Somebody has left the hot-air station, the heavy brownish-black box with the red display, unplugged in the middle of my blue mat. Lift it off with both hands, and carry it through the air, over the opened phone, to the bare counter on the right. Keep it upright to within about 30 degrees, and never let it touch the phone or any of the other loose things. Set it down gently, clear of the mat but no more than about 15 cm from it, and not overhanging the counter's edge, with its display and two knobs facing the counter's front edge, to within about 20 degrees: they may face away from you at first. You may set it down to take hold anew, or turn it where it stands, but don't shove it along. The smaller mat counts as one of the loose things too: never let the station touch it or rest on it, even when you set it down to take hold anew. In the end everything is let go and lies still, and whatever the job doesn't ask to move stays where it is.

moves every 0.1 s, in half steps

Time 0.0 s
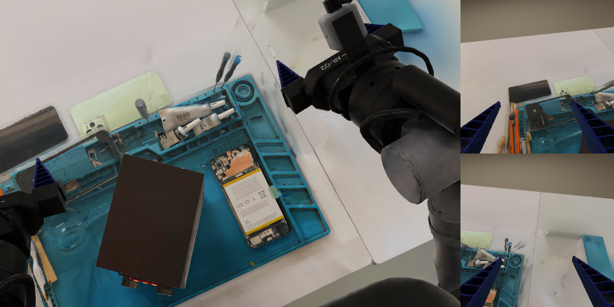C576 R525696339457557570584497554104e575693247 L423696294478556580596499527104e456694192

R494496490488504507486 L507496495496496485487
R484490481477510516486 L514492489492492470487
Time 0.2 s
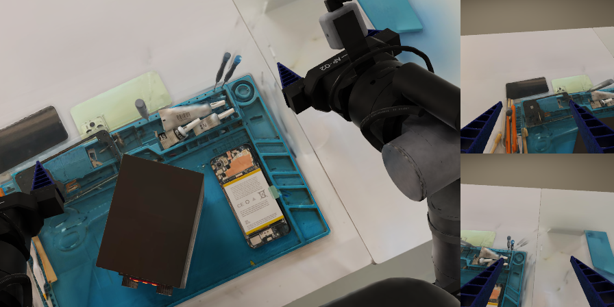C576 R524696337457561567586504551095e574692249 L424696293481559578595492529095e455693194

R474480476468514520492e485488555 L518482486489488457492e450486540
R469480467460518523500e486482566 L522482482486484451500e440480542
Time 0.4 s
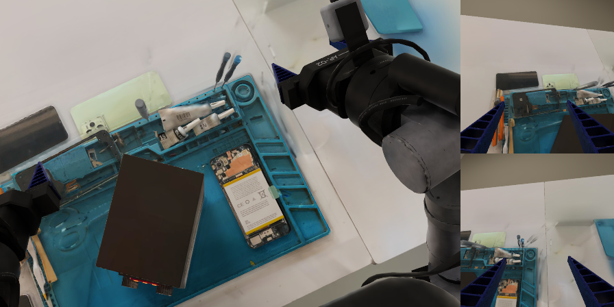C576 R521695334456566561588518544091e571691254 L427694291488565575591477535091e451692199

R468482465459518520500 L518484476480482453500
R465484463459520520500 L525486476480482450500
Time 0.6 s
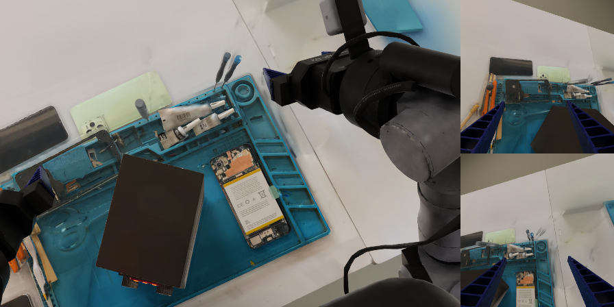C576 R518693330454571554589531534091e571689261 L430693289497572569582463543091e444689203

R461486461457522519500e591448597 L526488477479480452500e377444483
R467494458455522514500e584438593 L521496470472478458500
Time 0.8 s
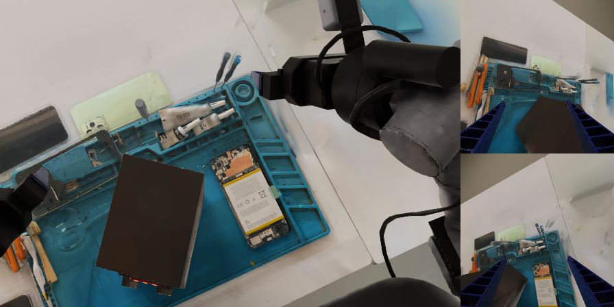C576 R514692326453576546588542520091e578684270 L433692286505578563571453553091e432683201

R463496453455524511500e545440577 L527498471470478457500
R464496456457522511500 L528498474469478458500
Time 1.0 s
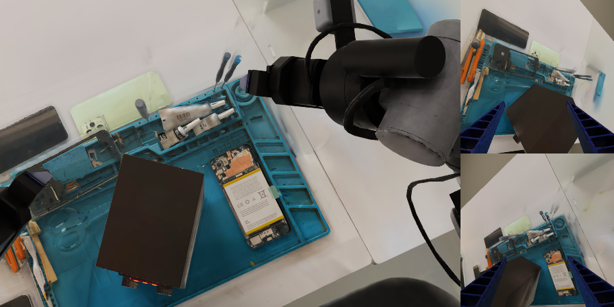C576 R510692321453580537587549504091e582678277 L436691283514583555557448564091e424678201

R462496455458522509500 L526500473467476462500e443446499
R462498455456526508500e497462543 L527502471465476461500e453452500
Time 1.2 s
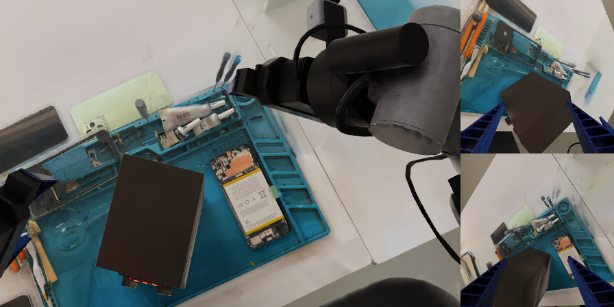C576 R506691315453584527585551487091e581675281 L440691280522586546543449575091e419673201

R463500458458526504500e493464539 L527504471464476465500
R463502458457526502500 L529504472461474466500
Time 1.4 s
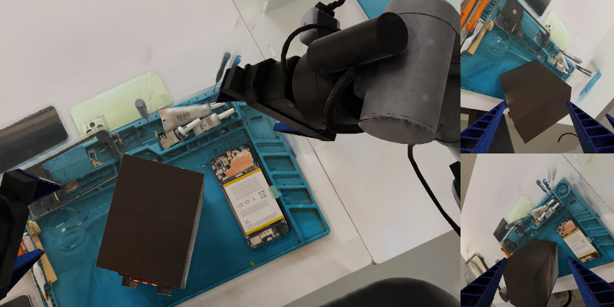C576 R502691311454587518582549471091e580672285 L443691277530588536529455585091e416669202

R462504455457526502500 L531504473460474468500e474464508
R462506455456528499500e474484517 L526508473458472471500e477466507
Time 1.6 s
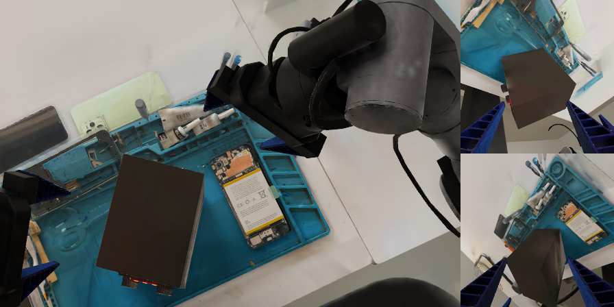C576 R498692306455589508578543454091e577671287 L447692274538589527515466593091e414666203

R464508456457528497500e476484517 L525510472455472474500
R464508459458528495500 L526510473455474474500
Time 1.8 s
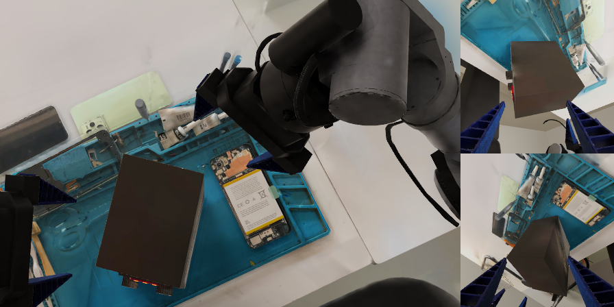C576 R495693301457590499572534440091e574669288 L450693271544588516502481598091e413664205

R466510459457528493500 L527510475453474477500e487476514
R466510459458530491500e474490508 L526512475451474481500e487474514
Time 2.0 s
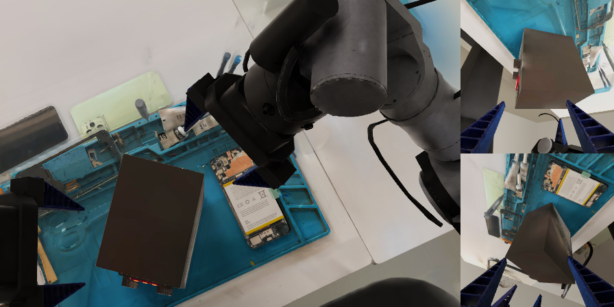C576 R491694297458590489565521427091e570669288 L453693268551586505492499600091e412662206

R469514463459530489500e480488510 L522516477451474483500
R472516466460528485500 L521518479450474485500
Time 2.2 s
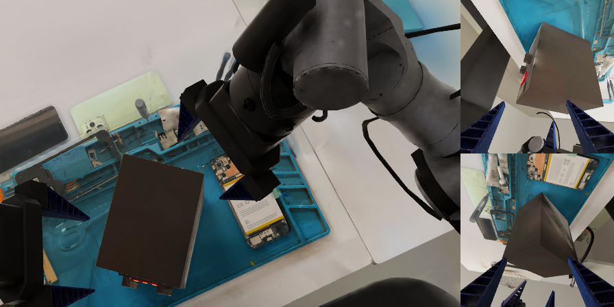C576 R488695293461590480557507418091e568668289 L455695266556583495482518597091e411660208

R484510479477516491500 L513510486470486492500e497490510
R495502493495504497500 L503504495492496498500e496490500
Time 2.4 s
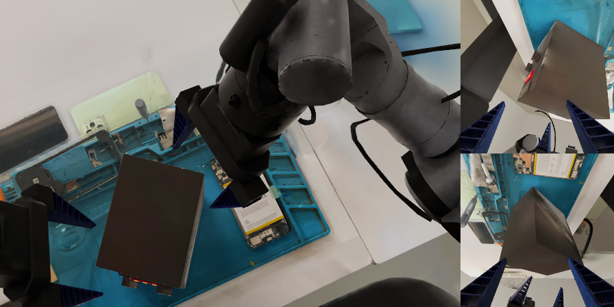C576 R487696291462589476554500416091e566668289 L456696265558581491479526594091e411660209

hold
Re506494505
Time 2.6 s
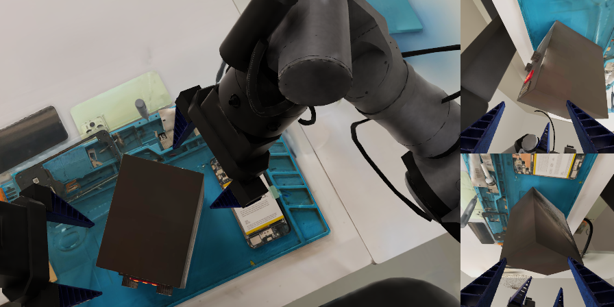C576 R487696291462589476554500416091e566668289 L456696265558581491479526594091e411659209

Re506494505
hold
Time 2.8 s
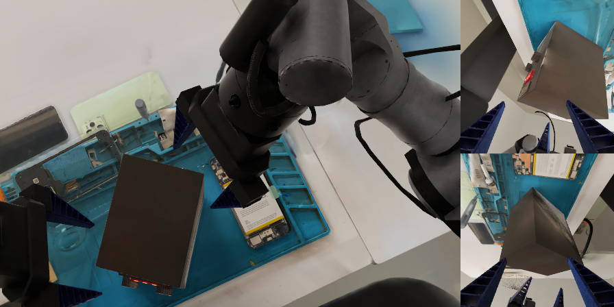C576 R487696291462589476554500416091e567668290 L456696265558581491479526594091e411659209

hold
hold
R499514502 L501514503
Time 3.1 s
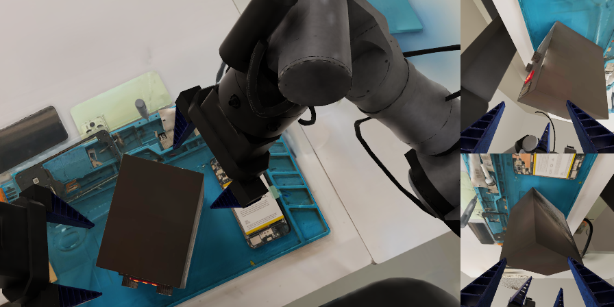C576 R486696291462589476554500416091e567668289 L456696265558581491479526594091e411659209

R501530503 L500528504
R504550502498500499492e529502499 L502548505500500500492
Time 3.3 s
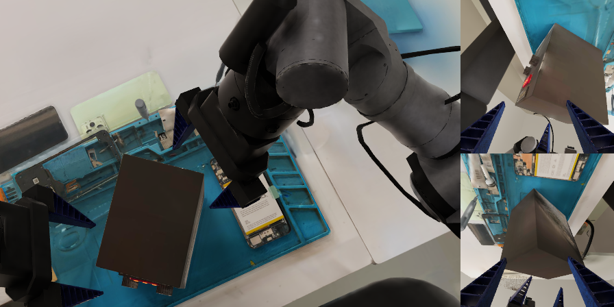C576 R486699292461589476554501416089e568669289 L456700265558581491479525594089e411660209

R502560501498500499492e533500500 L502558505500500500492e493494492
R502562501499500497485 L503558504498500499485e490486493
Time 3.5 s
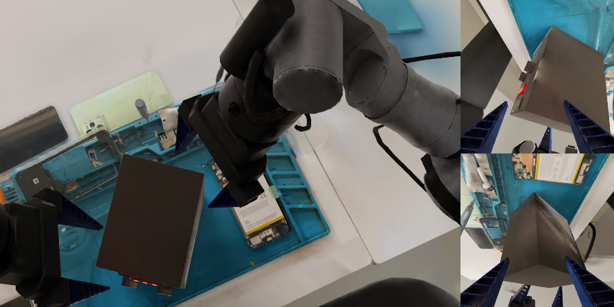C576 R486705292461589476554500416081e571669289 L457706266558581491479525595081e411660208

R497558496498500499486 L496554503497500501487
R495542496500500500485 L502540505500500500485
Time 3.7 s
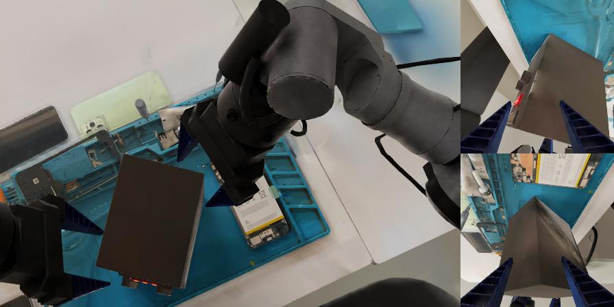C576 R486710292461589476554500416070e572670288 L456711266558581491479525594070e411660208

R496530494500502500485e512494503 L505528504500500500485
R493516492500500500485e510488511 L505514507500500500485e492482507
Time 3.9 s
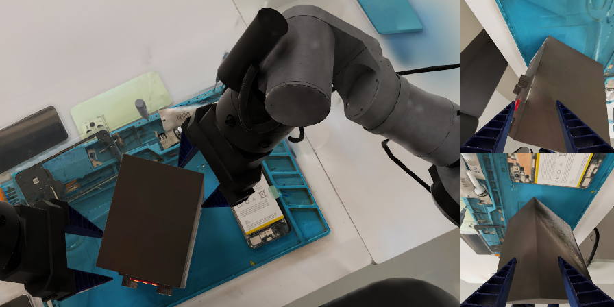C576 R485713291461589476553500415060e573670288 L457713267558581491479525594059e411660208

R495508496501500498485 L509508509498500499485e489476510
R490498493500500500485 L503500508499500502485
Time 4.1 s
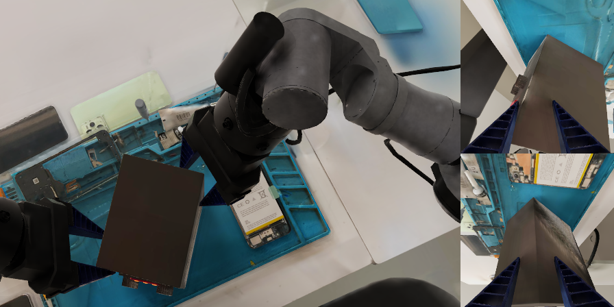C576 R485714291462589476553500415051e573669288 L457714267558581491479526594049e410658209

R491496491500500500488 L507496508500500500489
R489494490500498500487 L511494510501500498490
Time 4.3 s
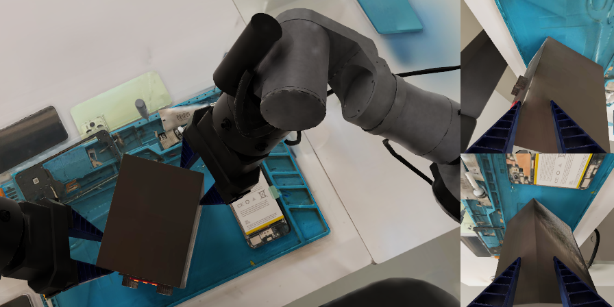C576 R485714291463590477553500415049e573669289 L457714267557582490479527594044e410657209

R486492487499498502492e496490509 L514492513501500498492
R486492487498498504492e498490508 L514492513504500497494e496488509
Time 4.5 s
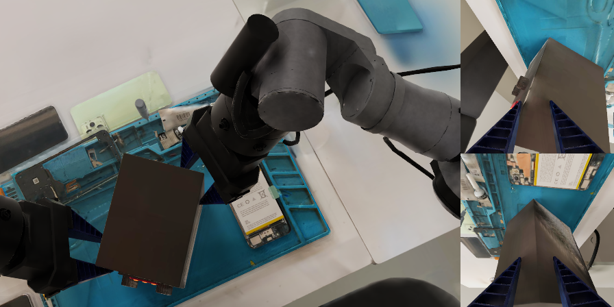C576 R485714291463590477553500415048e573668289 L457714267556582489478527594042e410657210

R486492487498498504492 L514492513504500495495e496488505
R486492487 L514492513504500495495
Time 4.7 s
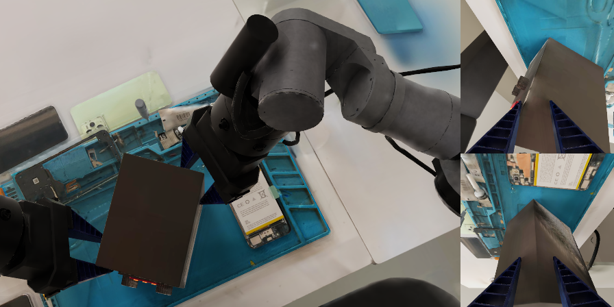C576 R485714291464590477553500415048e573667290 L457714267556582489478527594042e409656210

R486492487 L514492511504500495495
R486492487497498505490 L514492511504500495505
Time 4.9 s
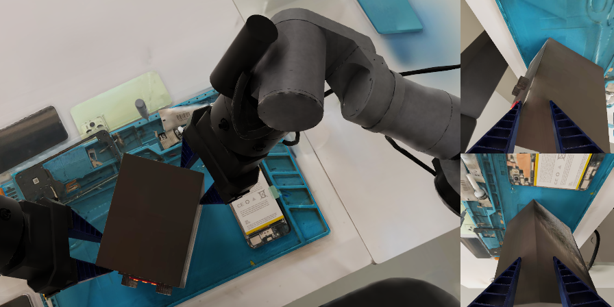C576 R485714291464590477553500415048e573667290 L457714267556582489479527594042e409656210

R486492487497498505490 L514492511
R486492487 L514492511
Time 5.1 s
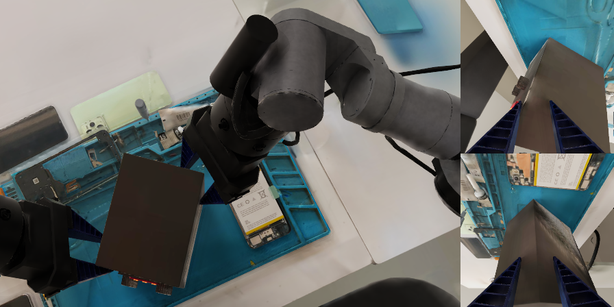C576 R485714291464590477553500415048e573667290 L457714267556582489478527594042e409656210

R486492487 L514492511
R484490483 L515490514504500497490
R481486480 L518486518
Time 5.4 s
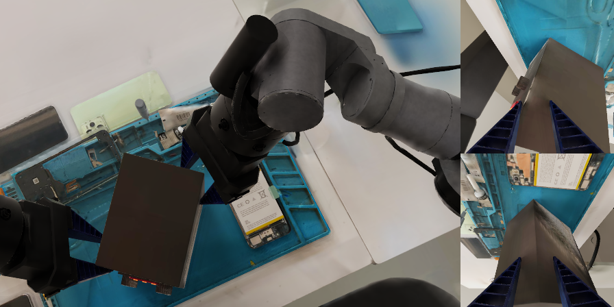C576 R485714291464590478552500415048e573667290 L457714267556582489478528594041e409655210

R479482479497498505490 L519482520504500495490
R477480478497496505490 L522480519505500494492
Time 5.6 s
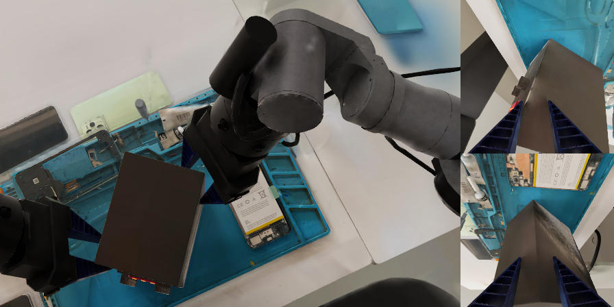C576 R485714291465591478551499414048e573667290 L456714267555583489478528593038e409655210

R475470477497494507490 L524470518505500494494
R471458477497494507490 L524458518505502494494e492476512
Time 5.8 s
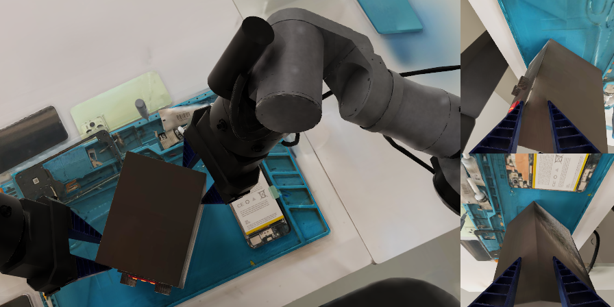C576 R486713291466592478552498414047e572666291 L457712267555583488478529593037e409654211

R469438476497496510490e489474519 L524440520508502493495e489466510
R467422480497496512490e491466524 L521430521508500493506
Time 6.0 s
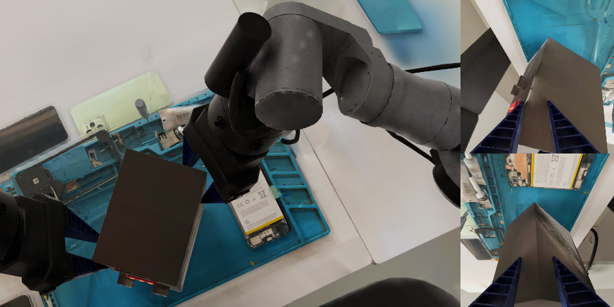C576 R486709291467592478551498414047e572664292 L456708267555583488478528593036e407651211

R467420480498494513490 L524428520508500493500
R468420478498494514490 L523428518508502493500
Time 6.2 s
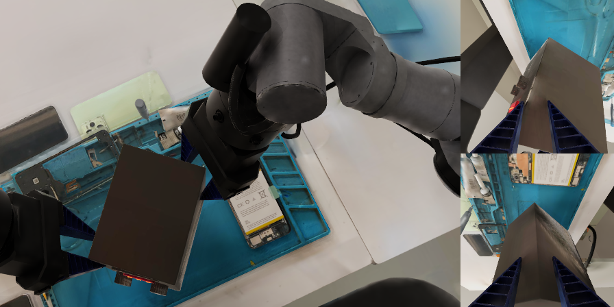C576 R486704291467592478551498414047e571661294 L456703267555583488478528593036e407648211

R468440478496494513490 L524450518508502493500
R470462479497494512490e494488508 L523470518508502493500
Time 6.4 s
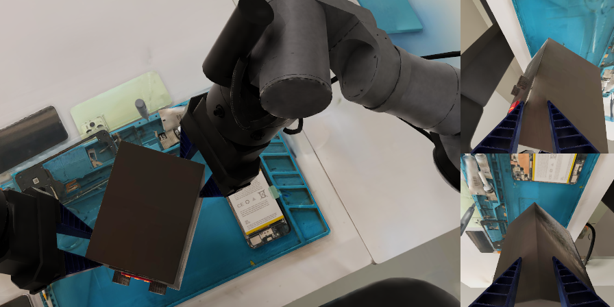C576 R486701291467592478552498414046e571660295 L456700267555583488478528594036e406647211

R471472477497496512490e496492505 L522480515506500492500
R470474479496496513490 L521480517506500492500
